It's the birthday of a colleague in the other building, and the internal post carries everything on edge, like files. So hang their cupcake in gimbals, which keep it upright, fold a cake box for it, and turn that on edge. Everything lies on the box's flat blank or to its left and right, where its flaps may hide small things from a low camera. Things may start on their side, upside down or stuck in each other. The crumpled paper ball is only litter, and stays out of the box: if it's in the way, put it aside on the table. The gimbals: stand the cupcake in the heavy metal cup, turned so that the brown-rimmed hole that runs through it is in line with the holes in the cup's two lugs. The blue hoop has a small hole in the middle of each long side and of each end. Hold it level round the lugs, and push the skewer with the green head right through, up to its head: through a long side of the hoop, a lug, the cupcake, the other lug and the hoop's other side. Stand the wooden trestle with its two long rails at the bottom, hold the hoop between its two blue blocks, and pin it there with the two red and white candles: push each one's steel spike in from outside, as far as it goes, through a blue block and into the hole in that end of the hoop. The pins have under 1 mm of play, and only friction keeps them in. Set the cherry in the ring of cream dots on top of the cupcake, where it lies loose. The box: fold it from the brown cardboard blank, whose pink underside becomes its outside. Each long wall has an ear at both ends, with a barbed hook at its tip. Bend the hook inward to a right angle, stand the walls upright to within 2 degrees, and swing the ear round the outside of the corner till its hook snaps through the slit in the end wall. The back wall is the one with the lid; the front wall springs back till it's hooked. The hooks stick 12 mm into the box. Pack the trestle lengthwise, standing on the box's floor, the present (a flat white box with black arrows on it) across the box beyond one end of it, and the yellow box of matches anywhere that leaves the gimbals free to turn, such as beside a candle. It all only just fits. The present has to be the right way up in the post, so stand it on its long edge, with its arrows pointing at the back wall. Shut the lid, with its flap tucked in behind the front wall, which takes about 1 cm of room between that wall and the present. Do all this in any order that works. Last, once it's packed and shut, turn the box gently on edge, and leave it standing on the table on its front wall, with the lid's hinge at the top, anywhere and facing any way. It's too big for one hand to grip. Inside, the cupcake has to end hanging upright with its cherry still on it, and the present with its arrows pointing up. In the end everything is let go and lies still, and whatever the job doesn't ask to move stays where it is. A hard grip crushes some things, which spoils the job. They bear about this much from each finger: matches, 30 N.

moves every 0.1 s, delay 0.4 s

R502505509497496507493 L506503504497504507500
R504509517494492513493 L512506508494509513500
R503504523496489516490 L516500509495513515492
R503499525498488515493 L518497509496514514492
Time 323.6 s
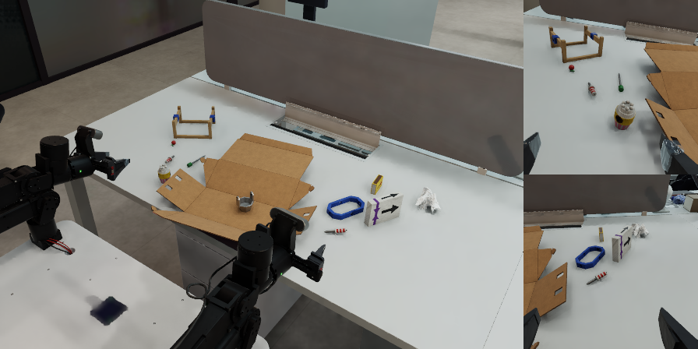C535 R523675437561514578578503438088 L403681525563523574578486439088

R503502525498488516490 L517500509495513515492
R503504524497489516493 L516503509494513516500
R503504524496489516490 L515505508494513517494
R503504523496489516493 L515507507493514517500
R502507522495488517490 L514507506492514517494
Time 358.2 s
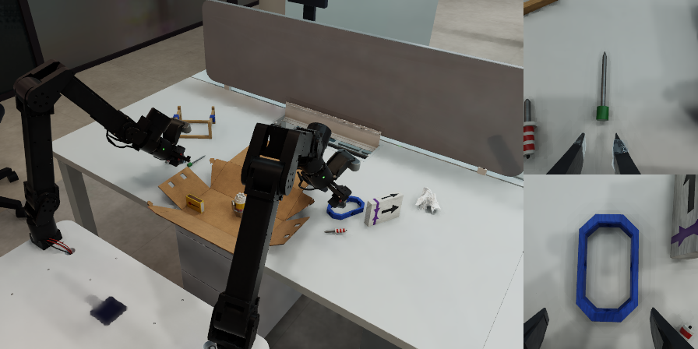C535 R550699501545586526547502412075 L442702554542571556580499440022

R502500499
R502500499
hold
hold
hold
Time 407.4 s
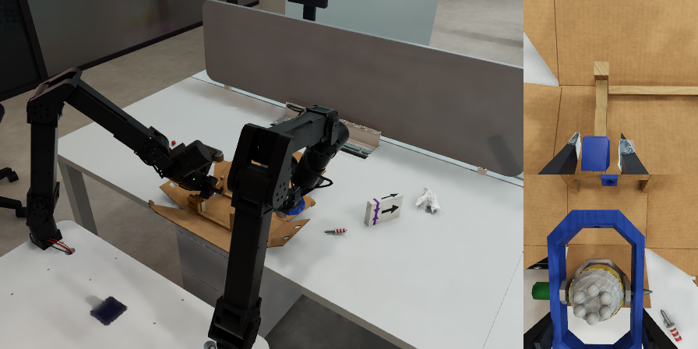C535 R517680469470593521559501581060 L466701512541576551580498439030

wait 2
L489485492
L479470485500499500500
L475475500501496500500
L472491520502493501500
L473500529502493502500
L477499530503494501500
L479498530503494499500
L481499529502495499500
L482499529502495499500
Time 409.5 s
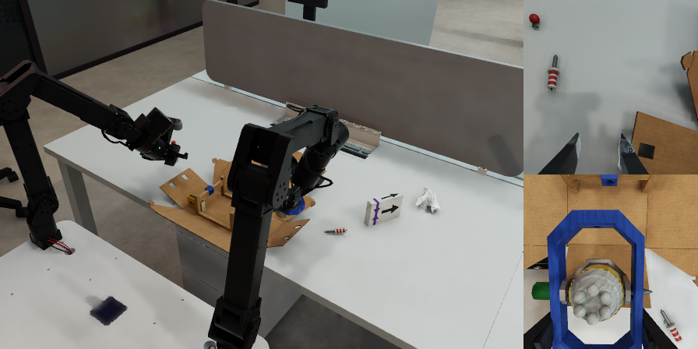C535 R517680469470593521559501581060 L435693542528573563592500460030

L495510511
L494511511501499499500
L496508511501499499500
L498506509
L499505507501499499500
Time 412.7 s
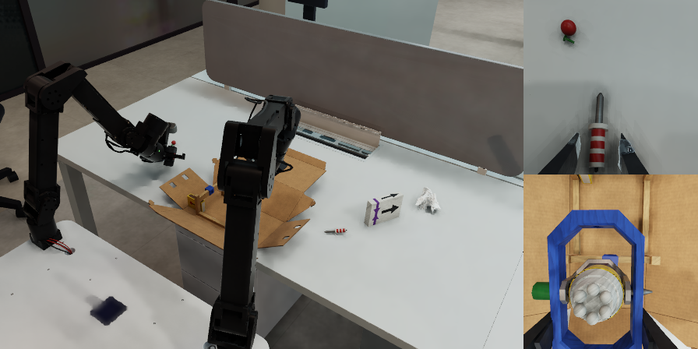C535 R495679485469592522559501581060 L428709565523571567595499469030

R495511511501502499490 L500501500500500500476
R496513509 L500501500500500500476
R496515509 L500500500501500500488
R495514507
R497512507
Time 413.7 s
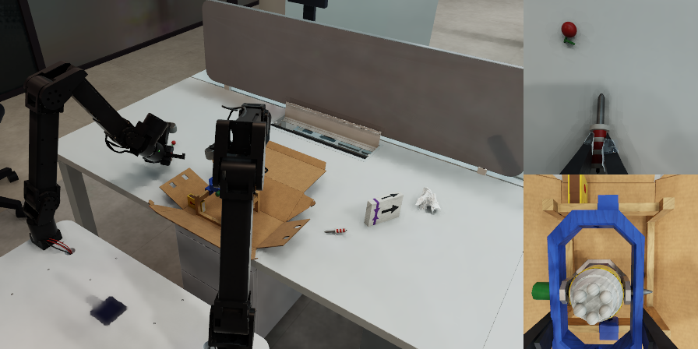C535 R483688495469592522560501580060 L428709565523571567595499468009

R501506503
R502505502
R503504502
R503504502
R502504502
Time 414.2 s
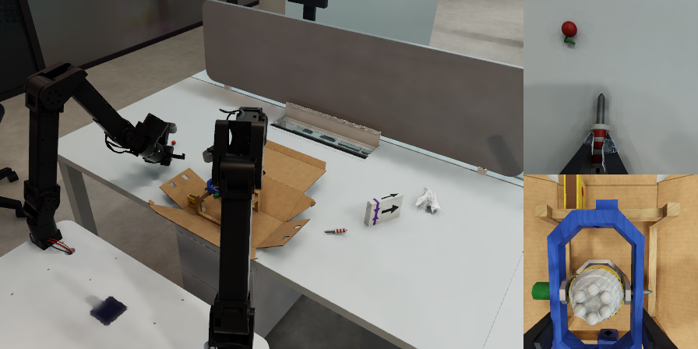C535 R481691496469592522560501580060 L428709565523570567595499468010

R502503502
R501502501
hold
hold
hold
hold
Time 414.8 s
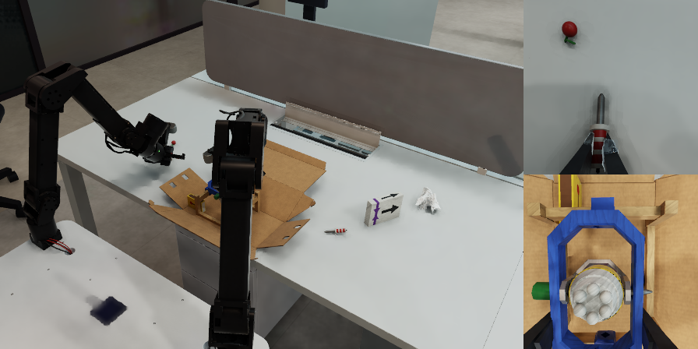C535 R481692497470593522561501579060 L428709565523570567595499469010

R500506501
R501511502
R501510502500499499490
R501508502
R500507502
R500508501
R500508500
R500508501
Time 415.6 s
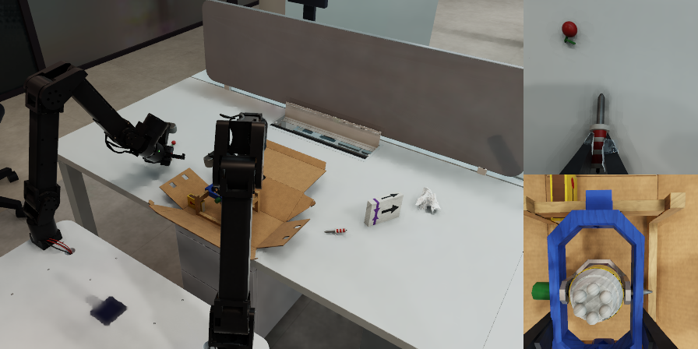C535 R482695497471593522561501579060 L428709565523570567595499469010

R500508501
R500505501
hold
hold
hold
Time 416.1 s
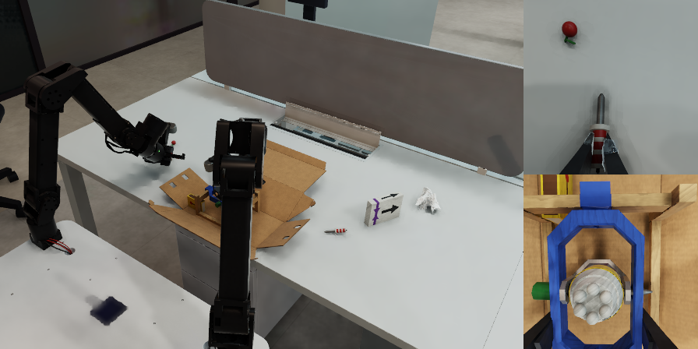C535 R482699497471593522561501579060 L428709565523570567595499469010

hold
L502481496500505499491
L504463492500509499491
L509462488500515498492
L510474484500520499492
L510486481499522499492
L511489480499523499492
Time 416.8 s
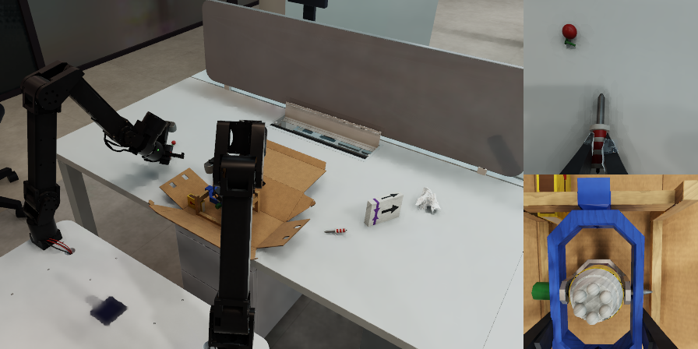C535 R482700498471593522561500579060 L428705564525570567594499466009

L512491481500523499492
L512493481500523498492
L512495481500523498492
L513495480500523498492
L513496480501523498492
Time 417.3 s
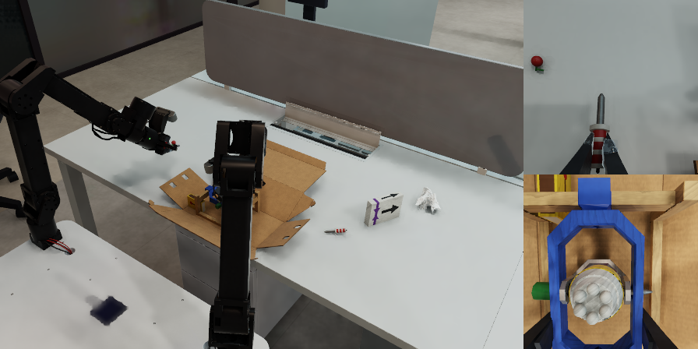C535 R482700498471593522561500580060 L433695558544569558581497442009

L512496479501524498492
L512497479500524497492
L512497479500524497492
L513497480500524497492
L512498479500524497492
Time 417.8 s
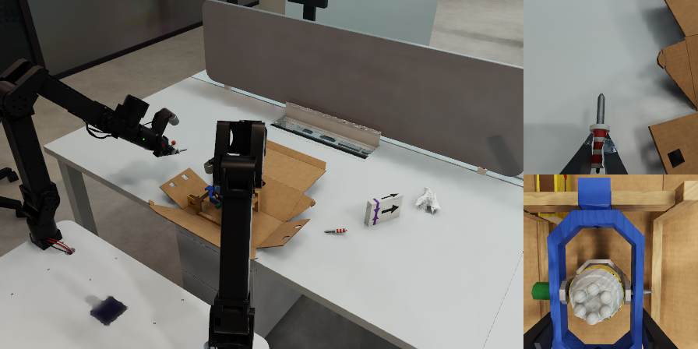C535 R482700498471593522561500580060 L438693549564567539555496416009

L512498478500523497492
L511498478500523497492
L511499479500524497492
L511499478499524497492
L510500477499524497492
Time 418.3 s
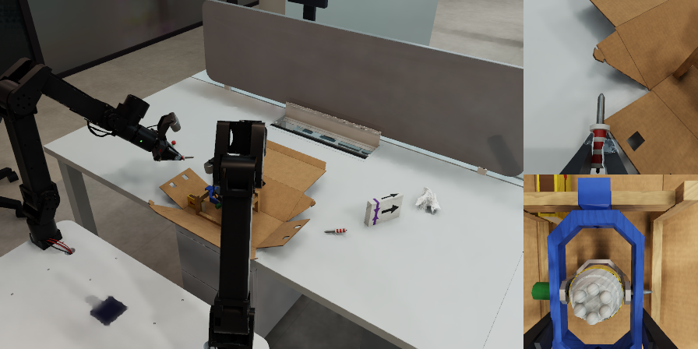C535 R482700498471593522561500580060 L443693542574565517526496403009

L511501476499524496492
L511502476499524496492
L510502476499524496492
L509503477499523496492
L507504478498520497492
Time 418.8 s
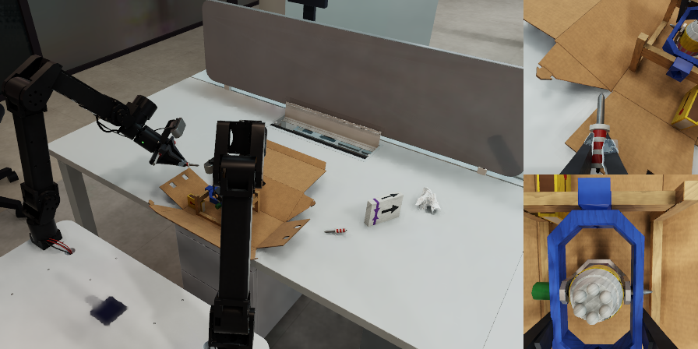C535 R482700498471593522561500580060 L448693533577562489489497401009

L506503481498516497492
L505501485497513497492
L504500487497510497492
L503500488497509497492
L503499488497509497492
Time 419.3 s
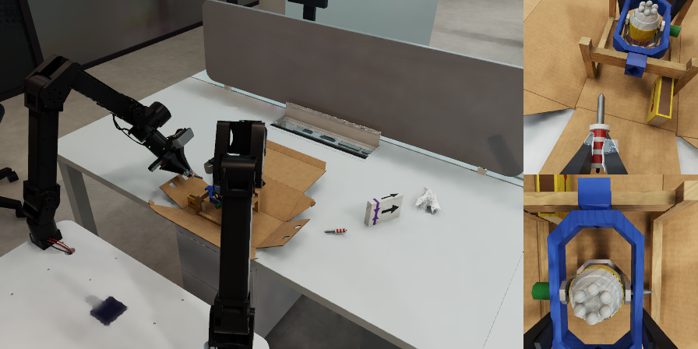C535 R482700498471593522561500580060 L452697525571561466458499409010

L503499489496509497492
L503499488496508497492
L502497490496505497492
L502495493496502498492
L502493495496501498492
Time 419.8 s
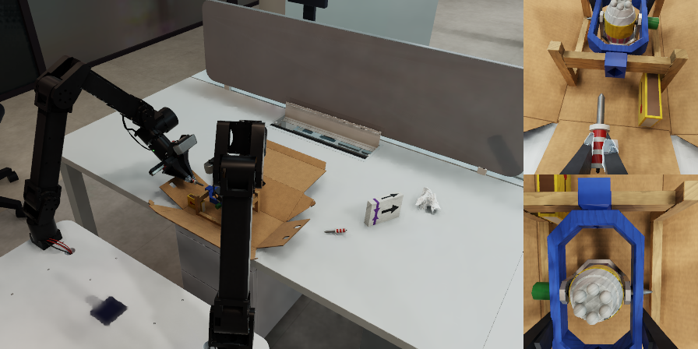C535 R482700498471593522561500580060 L454700522566561457445501417010

L501494495496501498492
L501495495496501498492
L501495495496501498492
L500496496497500499492
L500497498
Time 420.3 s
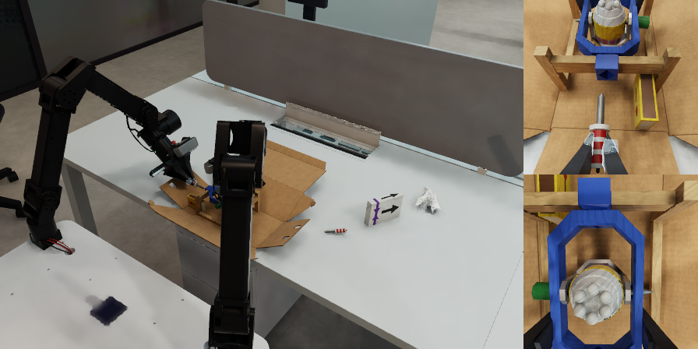C535 R482700498471593522561500580060 L454700520565561454441501419010

L500498499
hold
hold
hold
L502499499
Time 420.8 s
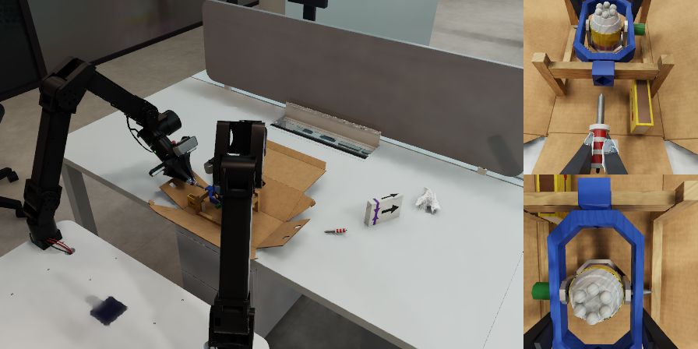C535 R482700498471593522561500580060 L454700519565558451440500420010

L503498498501501500492
L505497497502502501491
L505497498
L505499498
L505502498
L507502498
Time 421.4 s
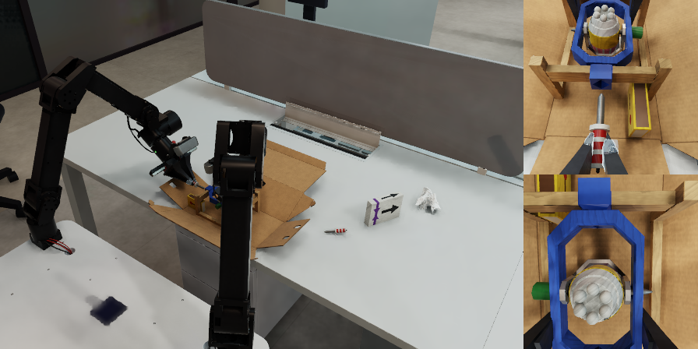C535 R482700498471593522561500580060 L455699518565558451440499420010

L508501497
L508501496
L508500495
L509499495
L508499497501501500491
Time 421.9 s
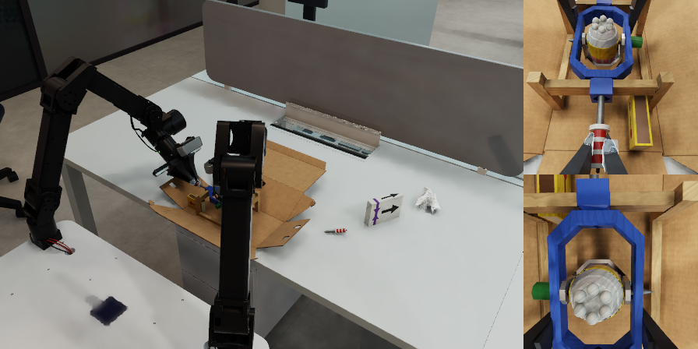C535 R482700498471593522561500580060 L458699516564559450439499421010

L505499499
L505500498
L507501496
L507500496
L508499495
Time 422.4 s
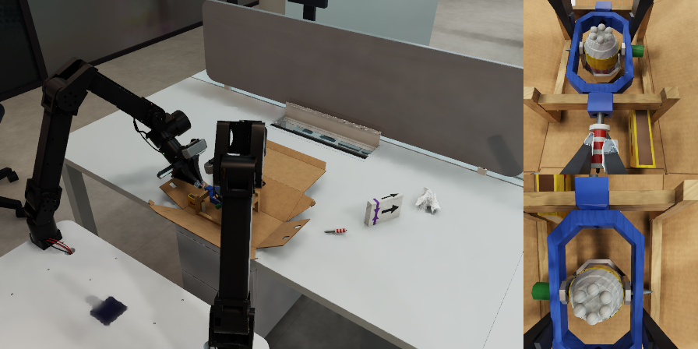C535 R482700497471593522561500580060 L461699514563560450439499421010

L509499495
L507499496
L506499497
L505498497
L504498497
